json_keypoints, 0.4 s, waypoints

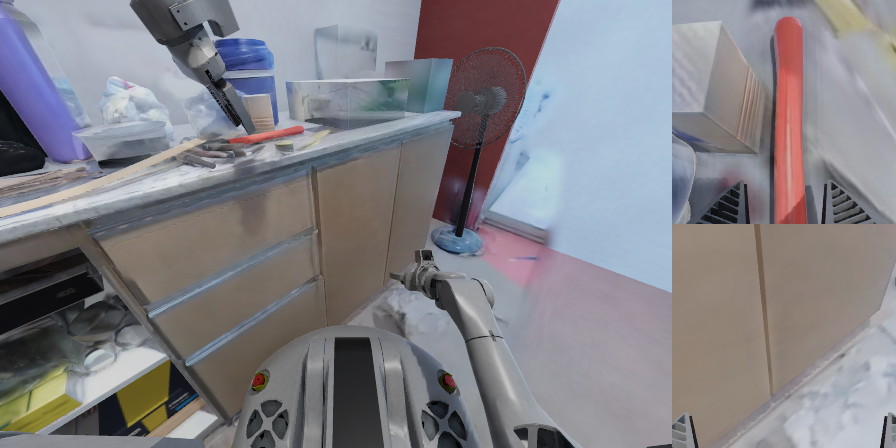R 500 -225 393, 77 1 -64, 0 -100 -1, 119. L 453 254 941, 46 -18 -87, -65 -73 -20, 49. Base. Camera -123 26 1034, 84 2 -55, 1 -100 -2
{"right": {"points": [408.4, -226.3, 470.6, 500.2, -156.0, 394.2, 500.3, -294.5, 392.4]}, "left": {"points": [398.5, 275.3, 1046.0, 430.8, 228.9, 934.7, 476.0, 279.4, 948.1]}, "base": [0.0, 0.0, 0.000]}

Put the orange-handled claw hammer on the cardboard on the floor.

{"left": {"points": [400.3, 275.0, 1034.4, 431.7, 227.8, 923.0, 477.4, 279.1, 936.2]}, "base": [-0.2, 0.1, 0.000]}
